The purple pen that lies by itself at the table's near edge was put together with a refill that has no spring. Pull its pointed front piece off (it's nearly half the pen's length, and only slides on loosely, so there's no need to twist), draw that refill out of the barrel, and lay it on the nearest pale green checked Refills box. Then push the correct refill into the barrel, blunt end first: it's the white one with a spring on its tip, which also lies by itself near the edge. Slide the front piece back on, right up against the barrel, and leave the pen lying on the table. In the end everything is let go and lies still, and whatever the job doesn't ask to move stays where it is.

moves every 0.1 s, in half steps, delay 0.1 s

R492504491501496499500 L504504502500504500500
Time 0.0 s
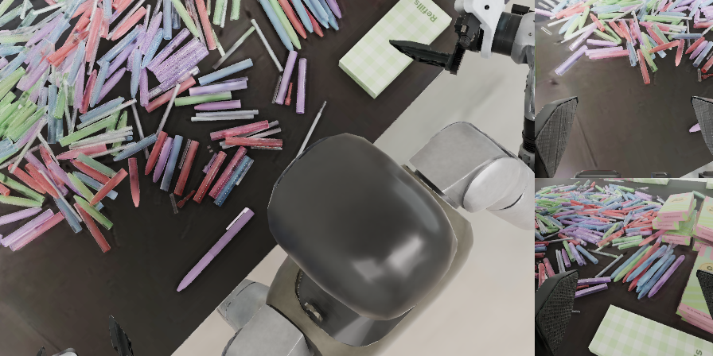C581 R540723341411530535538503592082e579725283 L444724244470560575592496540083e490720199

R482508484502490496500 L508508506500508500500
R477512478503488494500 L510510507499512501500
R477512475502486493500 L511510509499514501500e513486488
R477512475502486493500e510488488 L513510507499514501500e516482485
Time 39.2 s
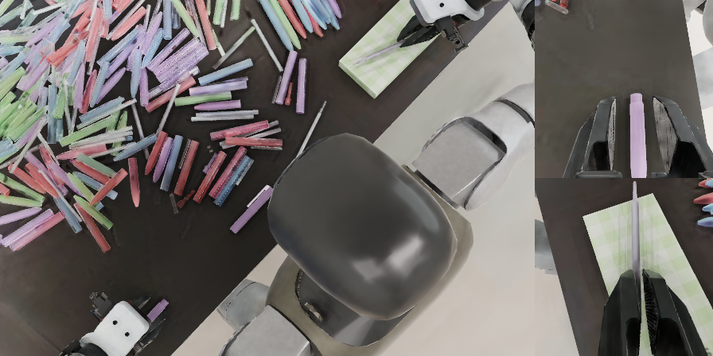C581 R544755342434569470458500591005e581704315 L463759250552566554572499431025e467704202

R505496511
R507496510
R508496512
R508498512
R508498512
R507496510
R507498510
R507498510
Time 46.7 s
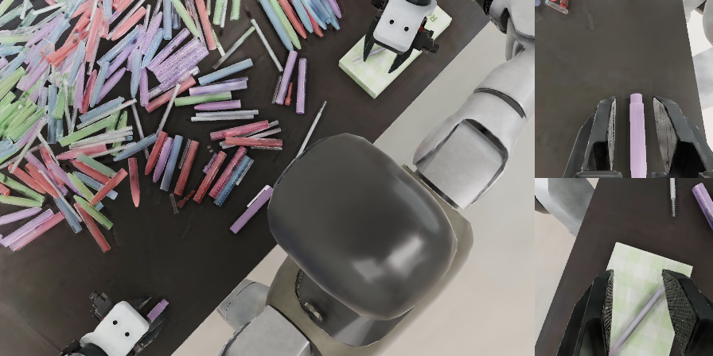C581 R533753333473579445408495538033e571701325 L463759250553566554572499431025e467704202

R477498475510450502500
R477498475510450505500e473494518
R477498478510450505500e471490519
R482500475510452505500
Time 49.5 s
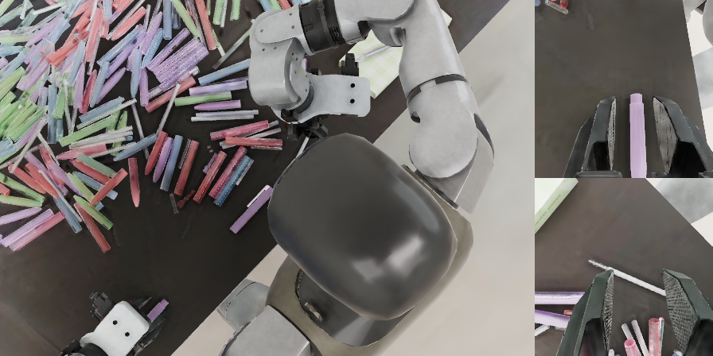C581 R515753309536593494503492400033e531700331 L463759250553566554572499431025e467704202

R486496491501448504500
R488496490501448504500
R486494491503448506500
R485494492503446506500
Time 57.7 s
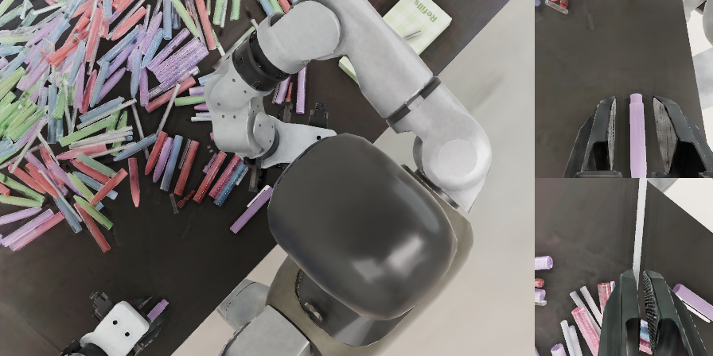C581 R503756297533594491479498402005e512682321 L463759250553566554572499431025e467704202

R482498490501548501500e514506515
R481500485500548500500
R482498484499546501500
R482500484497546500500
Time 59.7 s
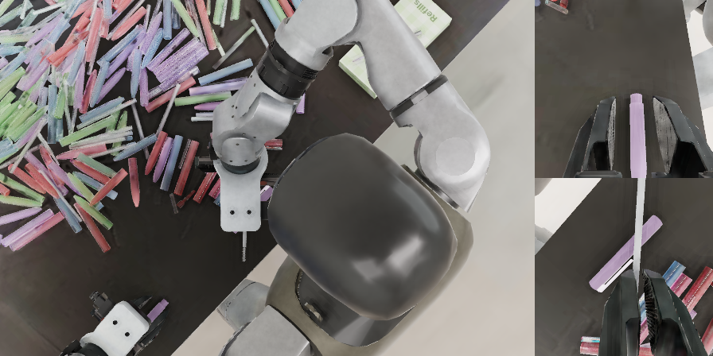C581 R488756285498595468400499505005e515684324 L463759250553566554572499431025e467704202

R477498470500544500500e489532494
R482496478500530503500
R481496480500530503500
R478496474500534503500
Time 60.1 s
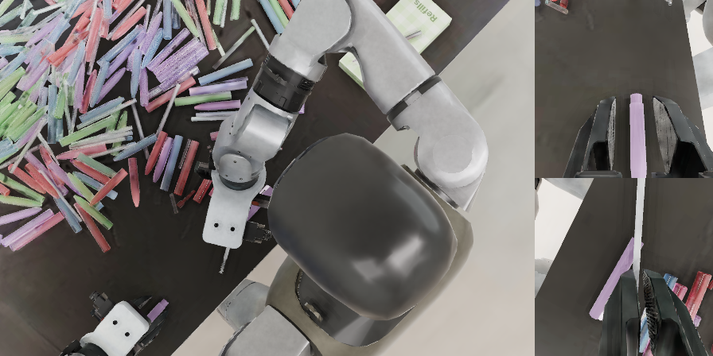C581 R486756282491595470403499526005e513688322 L463759250553566554572499431025e467704202

R482498478499528501500
R481496480499528501500
R478498477500532503500
R482498475499530501500
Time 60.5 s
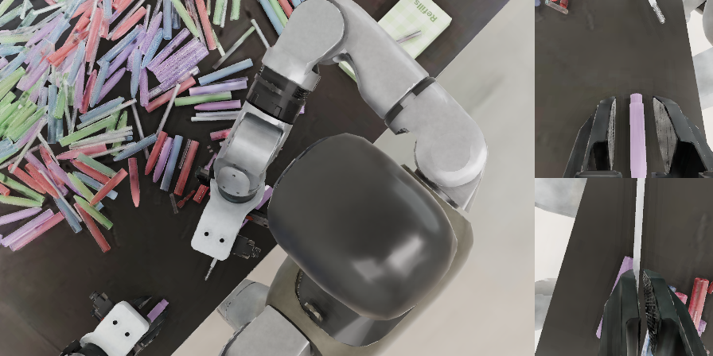C581 R484756278486595472409499541005e511691320 L463759250553566554572499431025e467704202

R481498477499532501500
R480498475500536503500
R484498480499526501500
R484502483499516501500
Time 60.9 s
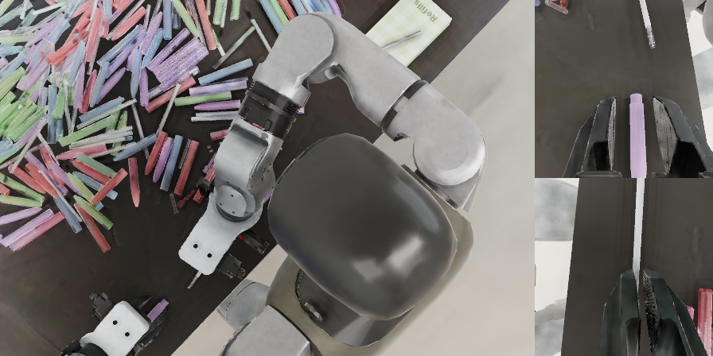C581 R482757274481595475418499557005e509695317 L463759250553566554572499431025e467704202

R478508480499508501500e493528481
R482508481497506503500e493528484
R479512489
R476514489
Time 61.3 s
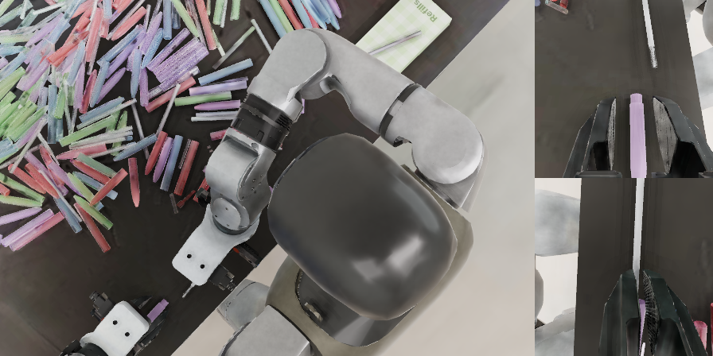C581 R481759271481595476421500561005e508699314 L463759250553566554572499431025e467704202

R479514487
R486518491
R490522495
R493516496
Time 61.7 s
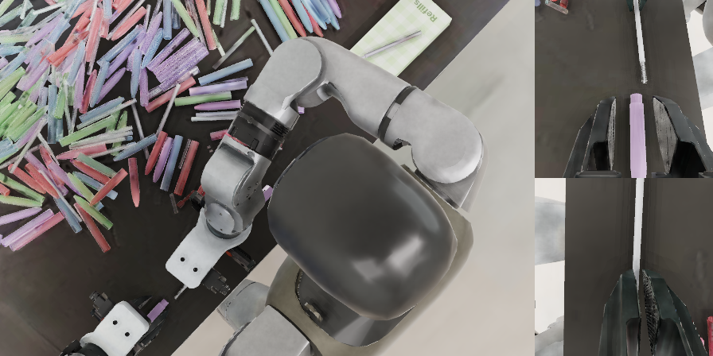C581 R479763270480595476421499562005e507701313 L463759250553566554572499431025e467704202

R493506496
R495500494
R496500496
R496500496500500503518
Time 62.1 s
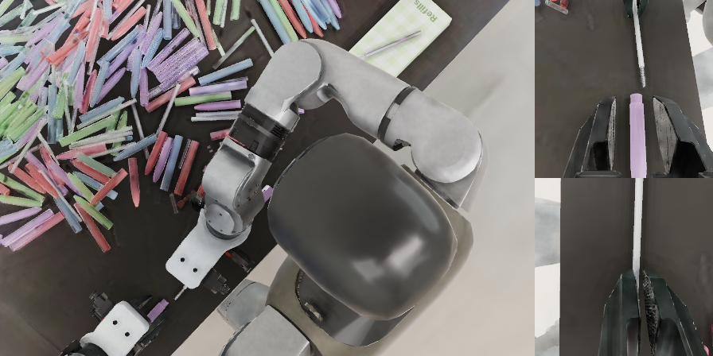C581 R479763270480595476421499562005e507702312 L463759250553566554572499431025e467704202

R496500496499500501518
R497500494500500500511
R499500493
R499500496
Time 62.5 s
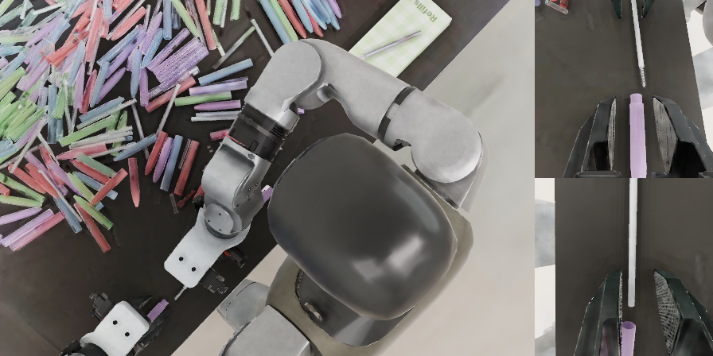C581 R478763270479595477421498562021e507702312 L463759250553566554572499431025e467704202

R499500496
R503492500 L504500504
R508482506 L508502509
R514474509 L514504512
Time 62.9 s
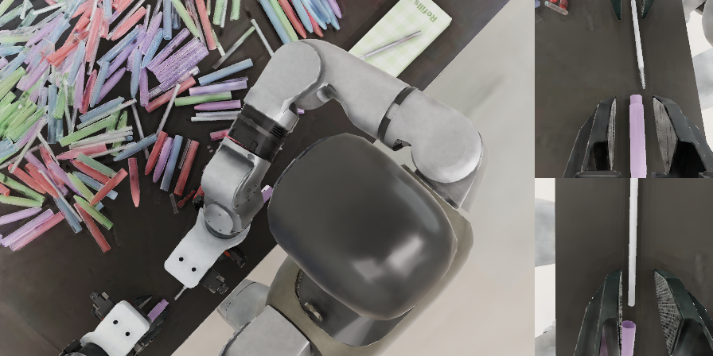C581 R479763271480595477421498562021e507701313 L464759251553565555572500431025e467704202

R507476502 L511504506
R507482502491500508500 L513504507
R508486506485502514500 L517504512
R503488500485502514500 L513504507
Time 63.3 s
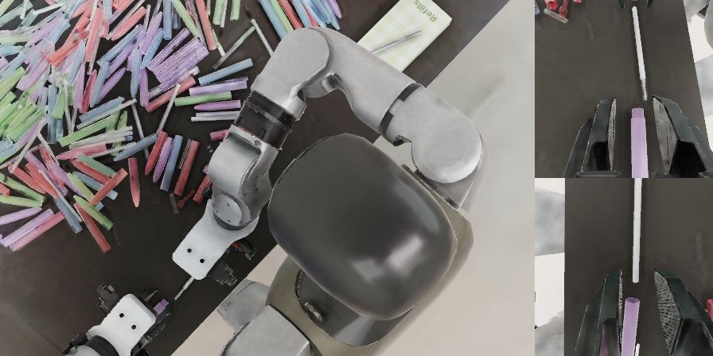C581 R482760274478594475423499563021e510701317 L466759253553565555572500431025e467704202

R502488496484500515500 L511504506
R503490500483500516500 L511504506
R507492504481502518500e551524531 L513504507
R506492500484500518500e546522525 L511504506
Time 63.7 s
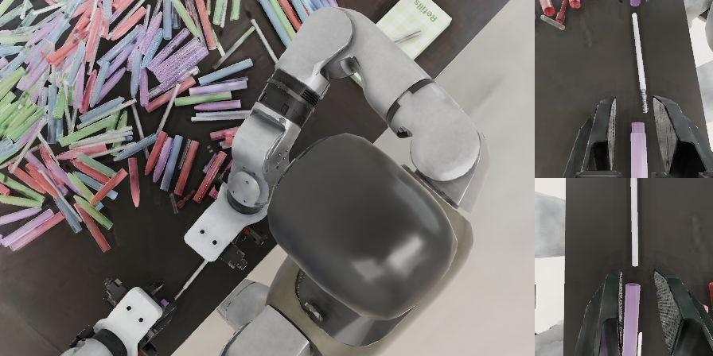C581 R484760276471590467424499565021e518703323 L468759254553565555572500431025e467704202

R501490499484500518500 L510504505
R497488500487500518500 L508504506
R501490499487498515500 L508504506
R504492499488498514500 L508504506
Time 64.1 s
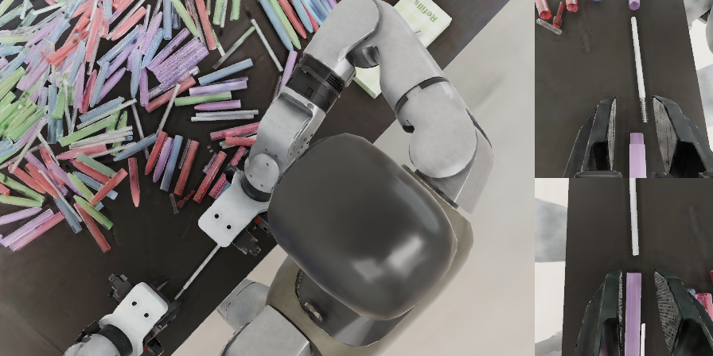C581 R485760278464585461425499566021e525705327 L469760255553566554572499431025e467704202

R501494499488500514500 L508502506
R503494497488500511500 L507502504
R502492496490498510500 L505502506
R502492496491498508500 L505502506
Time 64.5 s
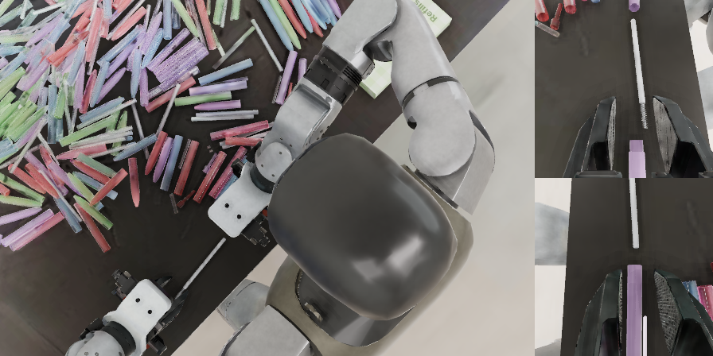C581 R486760279460581457426499567021e530706329 L470760256553566554572499431025e467704202

R502494496493498510500 L507502504
R503494497493500510500 L507502504
R503494500491500511500 L507502504
R504494499490500510500 L507502504
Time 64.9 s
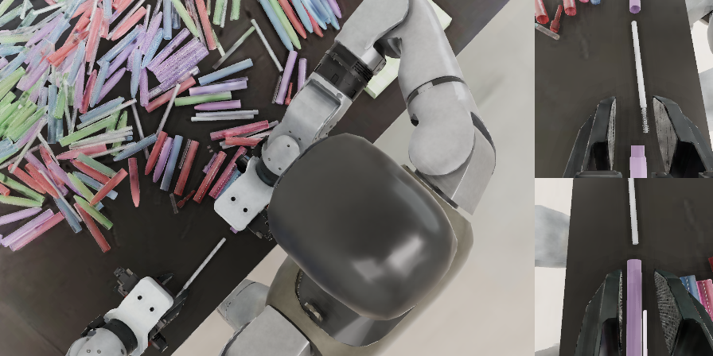C581 R487760280457578454427499568021e534706330 L471760257553566554572499431025e467704202

R503494497490500510500 L508500506
R503494497491498508500 L508500506
R503494497491498508500 L508502506
R504494499493500510500 L507502504
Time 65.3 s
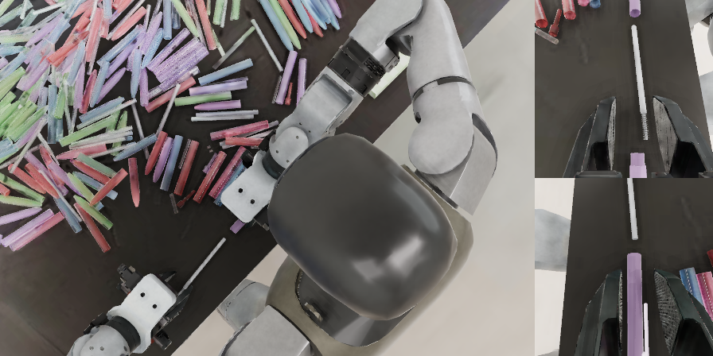C581 R488760281454574451427500568021e538706331 L471760258553566554572499431025e467704202

R501496499494500508500 L506502503
R500494494497498506500 L503500503
R500494492
R500496494
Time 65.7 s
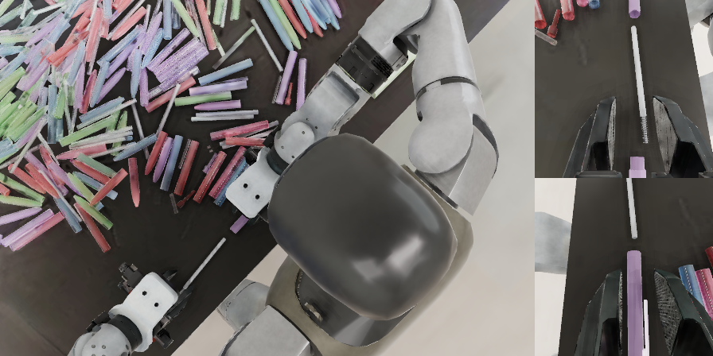C581 R489760281452572450427499569021e540706331 L472760258553566554572499431025e467704202

R500496494
R500496494 L503502500
R499496496
R500496494
R500496494
R499496496
R499496496
R499496496
R499496496
R499496496
R499496496
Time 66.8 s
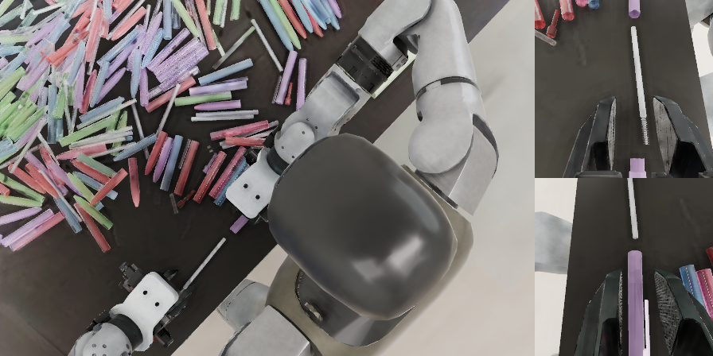C581 R489760281452572450427499568021e540706331 L472761258553566554572499431025e467704203

R499498496
R499498496
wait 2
R500504497 L506504500500494500500
R499510499 L508508500500490500500
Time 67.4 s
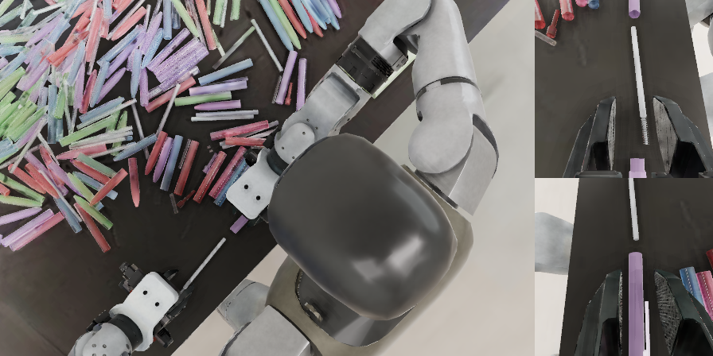C581 R489759280452571449427499568021e540706331 L472761258552566554573499431025e468704202

R499514501 L510510499500486500500
R500514503 L504506502500490500500
R501512501 L501506501
R500512500 L499508501
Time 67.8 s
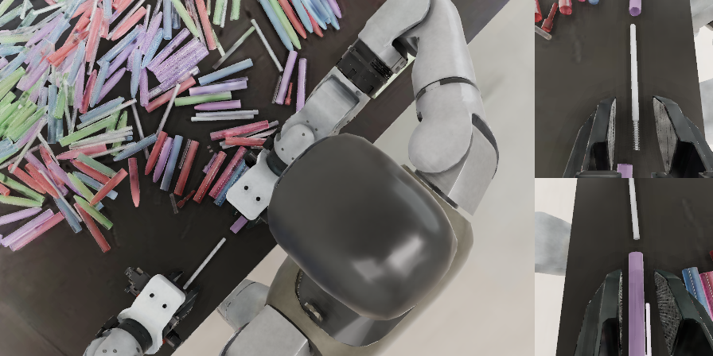C581 R488761280451571449427498568021e540708330 L474762258549565557577499436025e469704201

R501514501 L500512500
R500512503 L500512497
R500512503 L503510497
R501510501 L500510497
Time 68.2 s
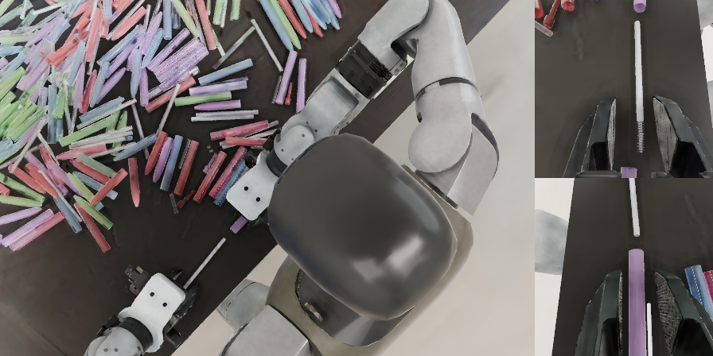C581 R488762280451571449427498568021e540708330 L473764259549565558577499436025e469706202

R501508501 L502508496
R501506501 L500508494
R501504501499502499494 L502508493497500500494
R501504499499502499494 L502508493496500498494
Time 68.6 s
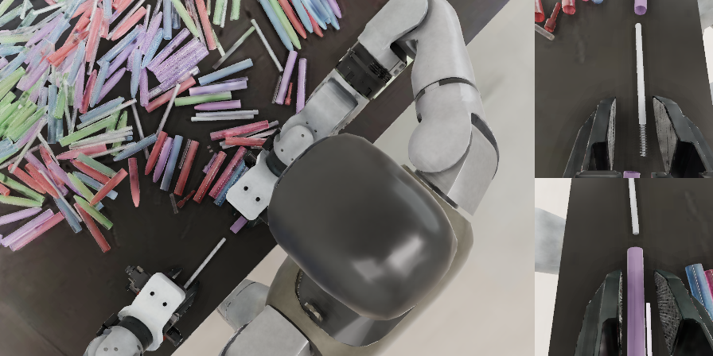C581 R488763281451571449427498568020e540709330 L473764259549564559577500436024e469707202

R501504499499500499489 L502508493494498500488
R501504501500500500491 L503508492494500500489
R501504501500500500493 L505506490496500498491
R501504501501500499494 L505508487494500497494
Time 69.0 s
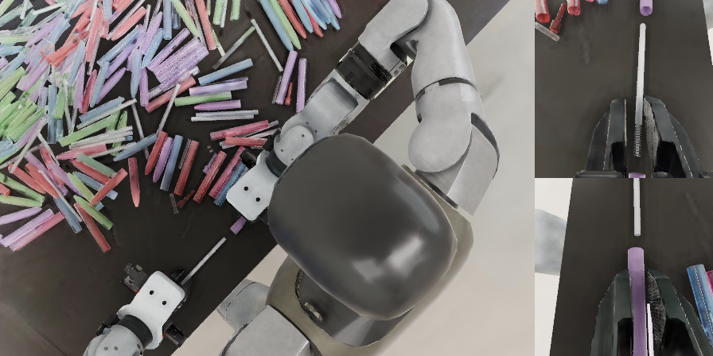C581 R488763280451570449427499568010e540709330 L473764260548564560577502436007e469707202

R501504501501502499495 L503508489494500497495
R501504501501502499495 L503508489493500498500
R501504501501500499504 L505508490493500498500
R503504500 L503508492493498498500
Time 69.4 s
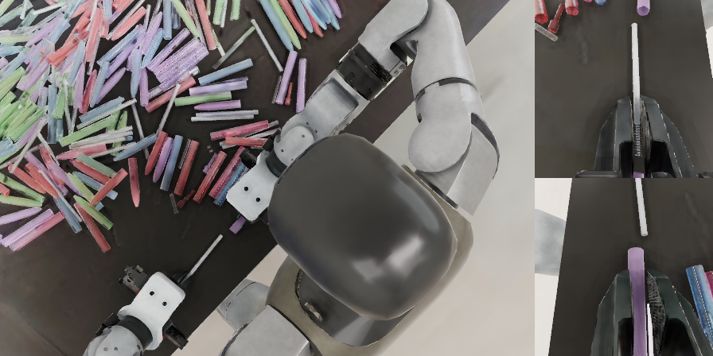C581 R488763280451570449427498568010e540709330 L473764260548564559577501436005e469707202

R503502500 L503504492496502498504
R503502500 L503500492496506498500
L503498492496508498500
L503496494496508498500
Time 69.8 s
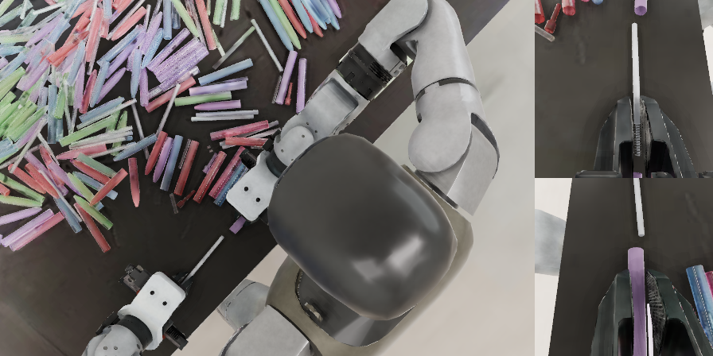C581 R488763280451570449427498568010e540709330 L473764259550565557575500434005e469707202

L500496500497506500500
L500496503
R501502501 L501496504497504500500
L503498503
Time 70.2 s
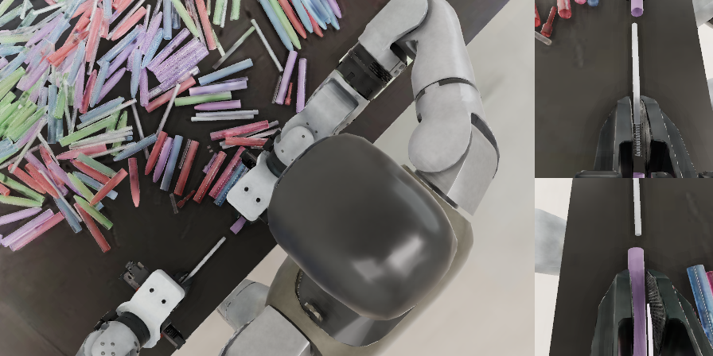C581 R488763280451571449427498568010e540709330 L473763260552565555573500432005e468707203

hold
hold
hold
hold
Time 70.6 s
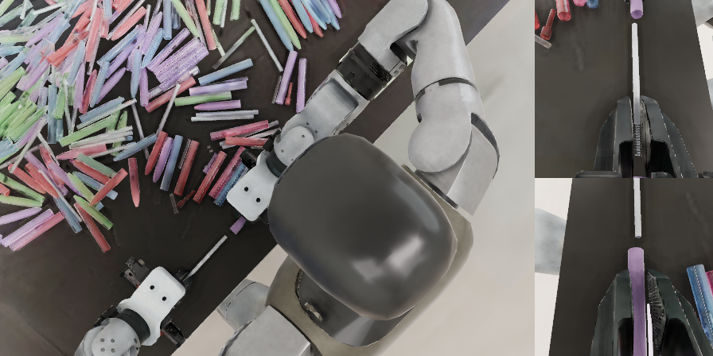C581 R488763280451571449427498568010e540709330 L474763260552566554573499431005e468707203

L501498499
L503498500
L503496500
L504498499
L506498500
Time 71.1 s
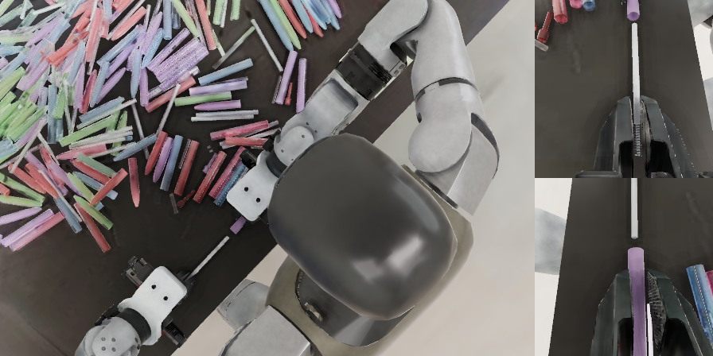C581 R488763280451571449427498568010e540709330 L474763260553566553572498430005e468706203

L504498504
L504498507
L504500504
L504500504
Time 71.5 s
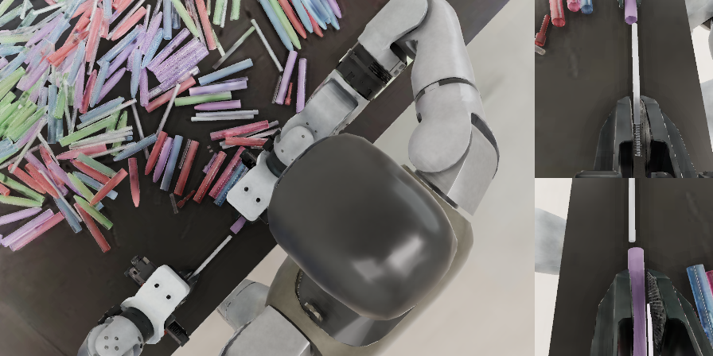C581 R488763280451571449427498568010e540709330 L475762261553566554572498431005e468706203

L505500506
L505500506
L504500504
L504502504
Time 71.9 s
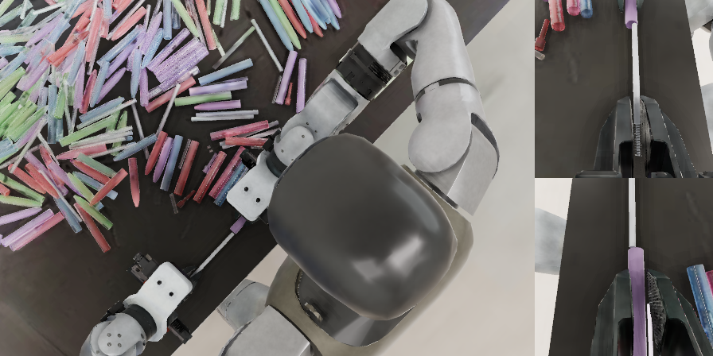C581 R488763280451571449427498568010e540709330 L476762261553566554572498431005e468706203

L504502507
L505502509
L507500507
L508498509
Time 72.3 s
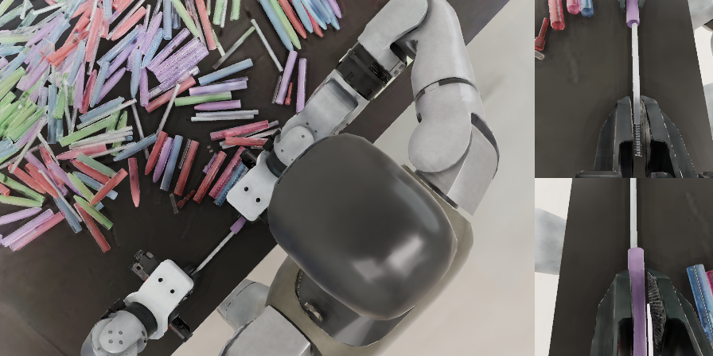C581 R488763280451571449427498568010e540709330 L476763262552567553572498431005e468706203

L500500500500500500500
hold
hold
hold
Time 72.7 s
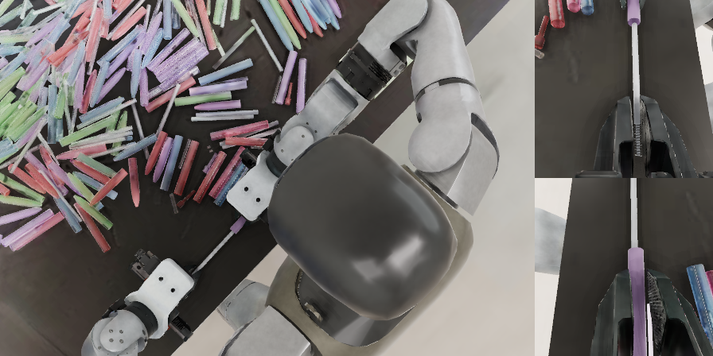C581 R488763280451571449427498568010e540709330 L476763262552567553573498431005e468706203

L497500497
L495498494
L492500491
L492498491
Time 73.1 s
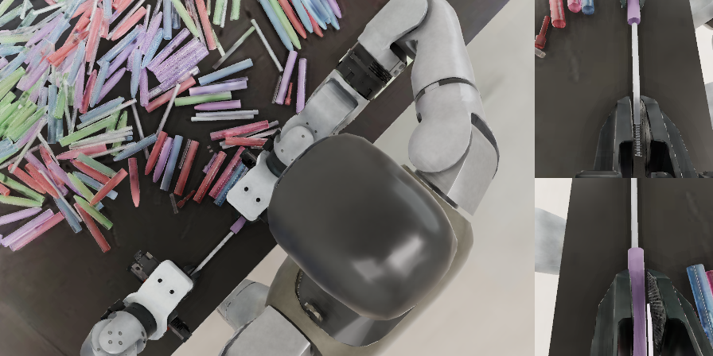C581 R488763280451571449427498568010e540709330 L475763261552567553572498431005e468706203

L490498493501498499500
L495498494
L495498494
L495498494
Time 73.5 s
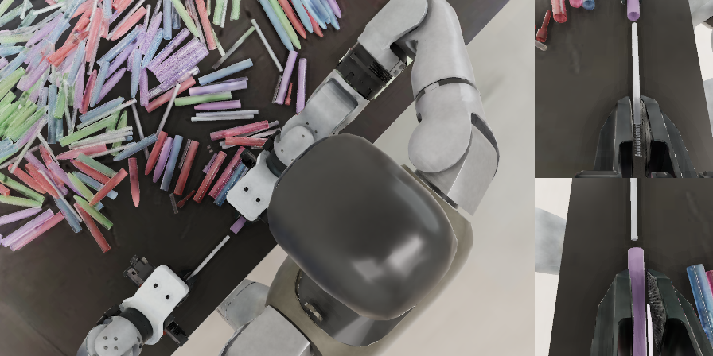C581 R488763280451571449427498568010e540709330 L475763260552566554573498431005e468706203

L492498494503500500500
L490498493
L492498491
L496498496
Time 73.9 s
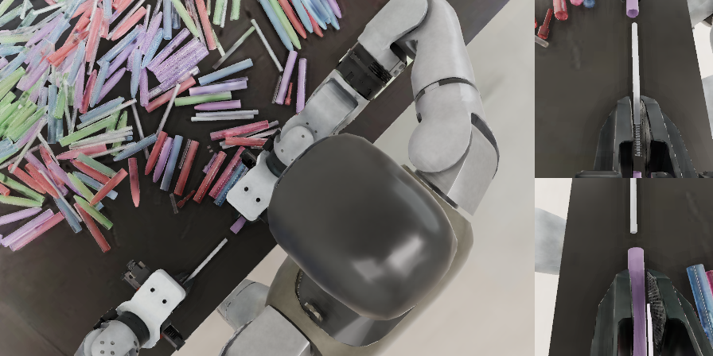C581 R488763280451571449427498568010e540709330 L474762259552566554572499431005e468706203

L497500500
L501500504
L503500506
L504500507
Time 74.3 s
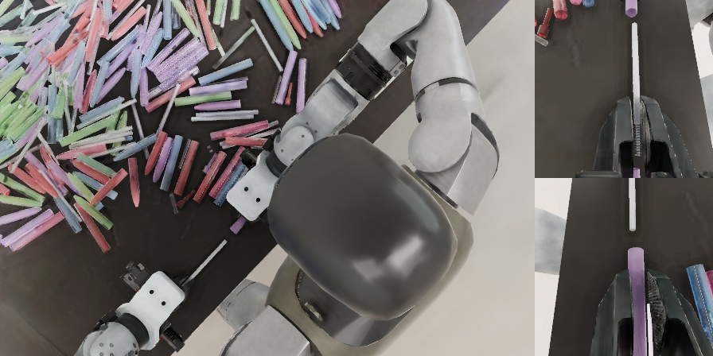C581 R488763280451571449427498568010e540709330 L474762259553566554572499431005e468706202

L504500504
hold
hold
hold
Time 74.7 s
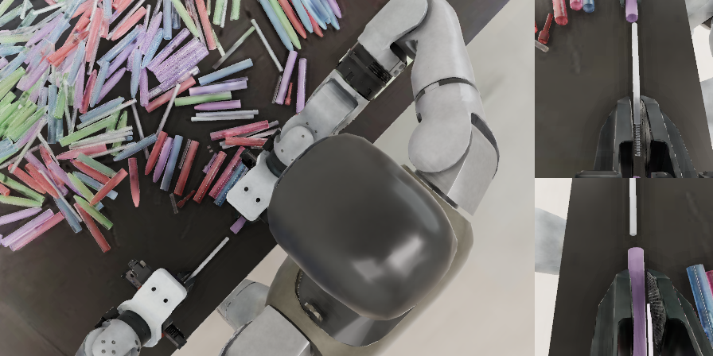C581 R488763280451571449427498568010e540709330 L474762260553565554572499431005e468706202

hold
L500504500
L501504504
L503502506
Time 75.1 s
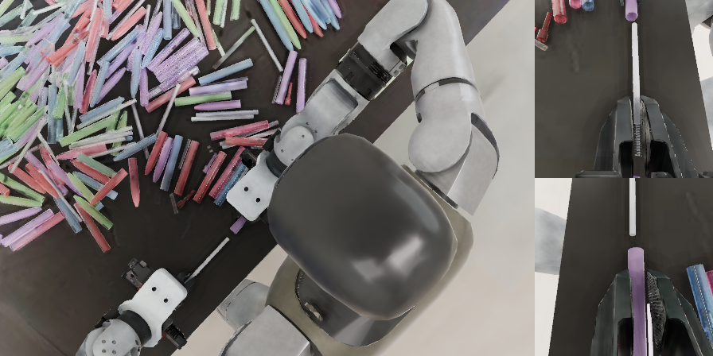C581 R488763280451571449427498568010e540709330 L474762259553566554572499431005e468706202

L504500507
L505500509
L504500507
L504500507
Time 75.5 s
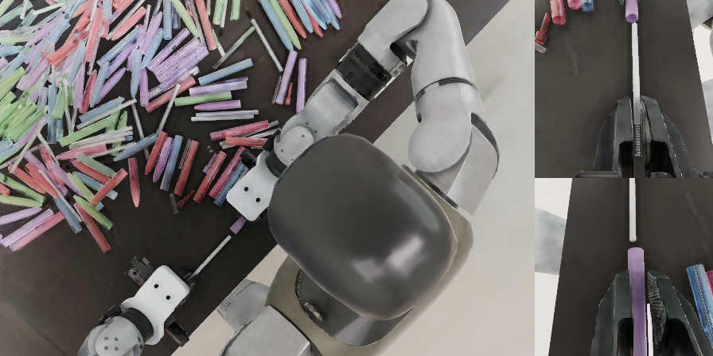C581 R488763280451571449427498568010e540709330 L475763260553566554572499431005e468706203

L507500507
L507498510
L505498509
L504500507
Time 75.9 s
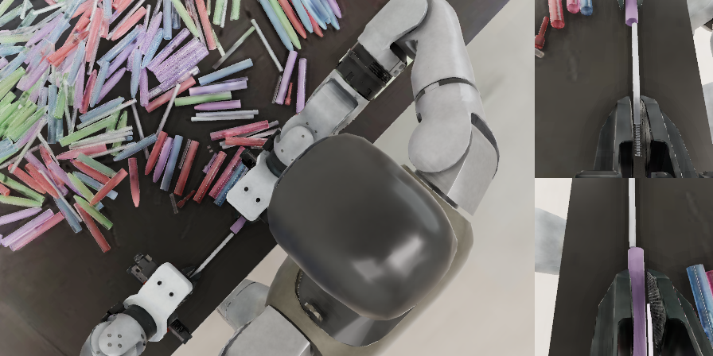C581 R488763280451571449427498568010e540709330 L476763261553566554572499431005e468706203

L505500509
L505500509
L505498509
L500500500500500500500
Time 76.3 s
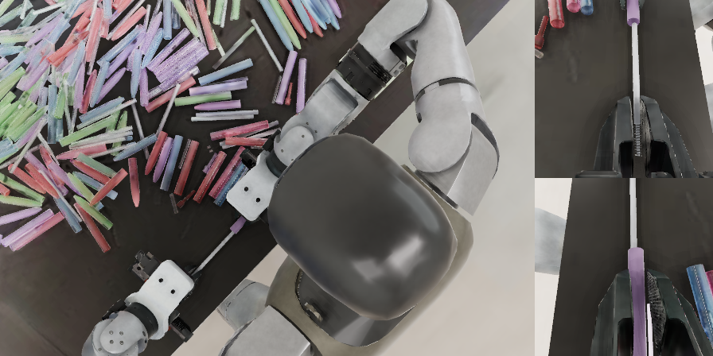C581 R488763280451571449427498568010e540709330 L476763262552567553573498431005e468706203

hold
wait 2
L497498497
L495498494
L492498491
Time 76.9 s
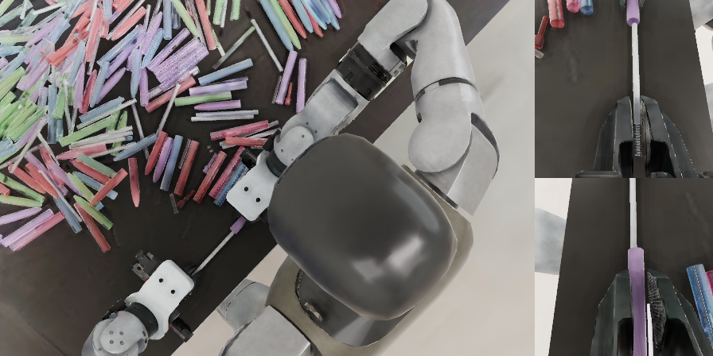C581 R488763280451571449427498568010e540709330 L476763261552567553573498431005e468706203

L490498493
L489498494
L490498495
L492496494503500500500
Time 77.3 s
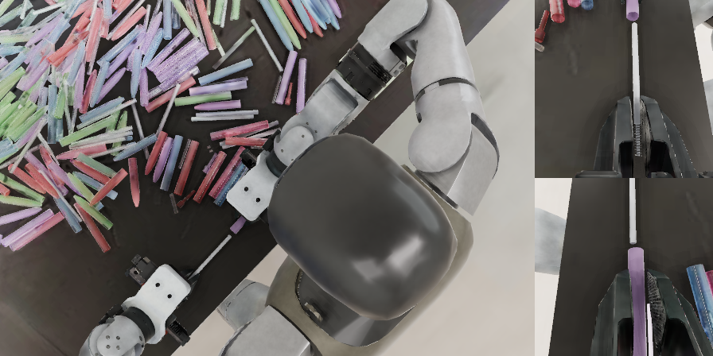C581 R488763280451571449427498568010e540709330 L475763260552567553573498431005e468706203

L492496494
L492496494
L490496495
L490496495
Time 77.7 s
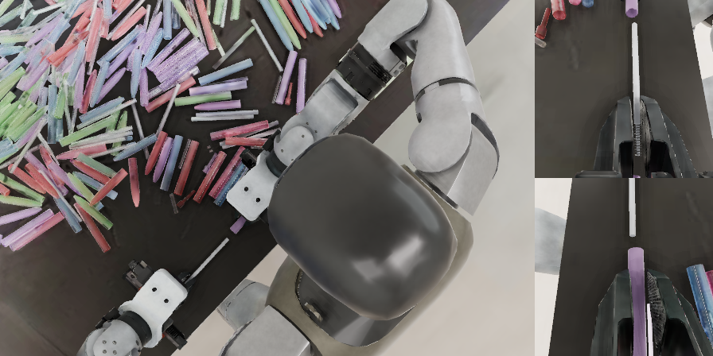C581 R488763280451571449427498568010e540709330 L474763259552566554572499431005e468706203

L493498498
L499498501
L503498506
L504498507
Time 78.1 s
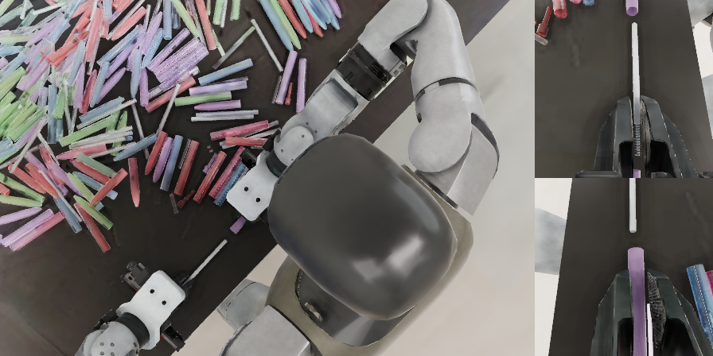C581 R488763280451571449427498568010e540709330 L474763259553566554572499431005e468706202

L501500504
hold
hold
hold
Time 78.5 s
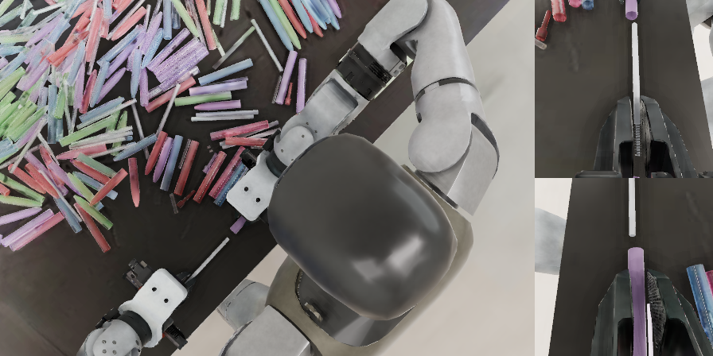C581 R488763280451571449427498568010e540709330 L474763259553566554572499431005e468706203

L498500504
L500498506
L503498506
L505500506
L505500506
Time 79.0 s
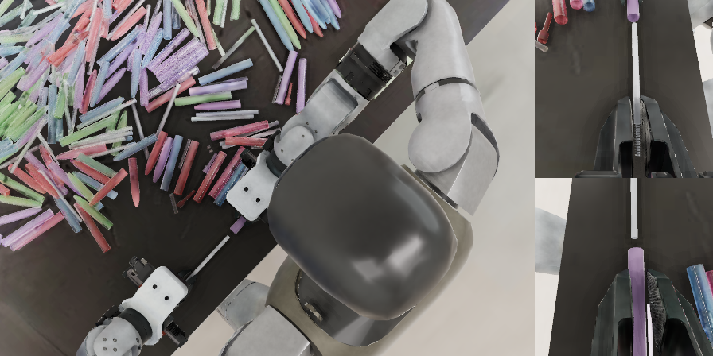C581 R488763280451571449427498568010e540709330 L475762260552566554572499431005e468706203

L504500504
L505500506
L504500507
L505500509
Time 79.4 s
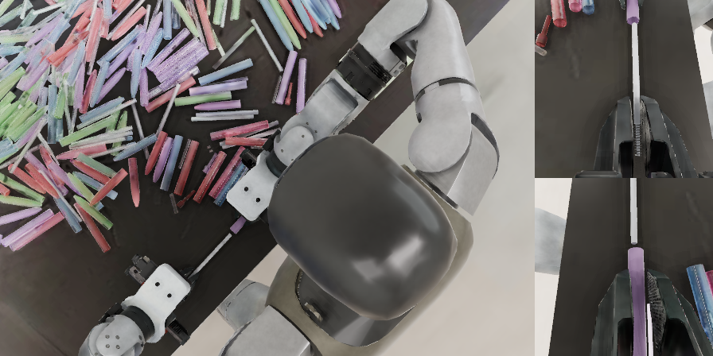C581 R488763280451571449427498568010e540709330 L475762261552566554572499431005e468706203

L505500506
L505500506
L505500506
L507500507
